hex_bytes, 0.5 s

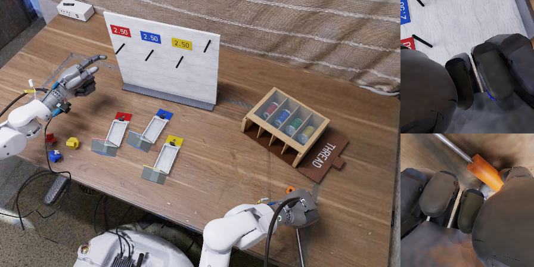R 271 891 335, 11 93 36, -99 12 0, 18, tips -12 -154 232, -9 -176 232, 4 -138 136, 28 -137 128, 37 -151 114. L -314 728 726, 98 -16 8, 1 47 89, 95, tips -67 117 222, -70 226 219, -24 140 125, -1 144 121, 16 150 113. Camera 901, 0 84 55, 100 0 0

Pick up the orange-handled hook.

79B82774F7BD804739FFF800800800800800800800800800800800800800800800800800800800800800000800800800800800800800800800800800800800800800
